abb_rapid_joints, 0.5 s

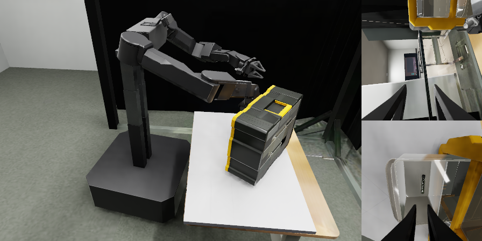R joints -72 9 96 -54 -66 15 70, 663 -35 125, 12 -7 -99, 91 -39 14, 16. L joints 42 -39 -44 94 -35 -20 -5, 693 149 309, 84 -53 -15, -12 8 -99, 38. Torso joints 114. Base. Camera 613 -1216 888, -22 80 -56, 96 27 0
T_ROB_R: MoveAbsJ [-71.8,8.9,95.9,-54.3,-66.5,15.3,70.3], vmax, fine, tool0;
T_ROB_R: g_MoveTo 16.1;
T_ROB_L: MoveAbsJ [41.8,-38.5,-44.2,94.1,-35.3,-19.7,-4.5], vmax, fine, tool0;
T_ROB_L: g_MoveTo 38.0;
Set_torso [113.9];
Set_base [0.0,0.0,0.0];

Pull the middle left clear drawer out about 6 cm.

T_ROB_R: MoveAbsJ [-72.3,9.4,95.5,-54.9,-66.8,15.2,70.4], vmax, fine, tool0;
T_ROB_R: g_MoveTo 16.0;
T_ROB_L: g_MoveTo 39.8;
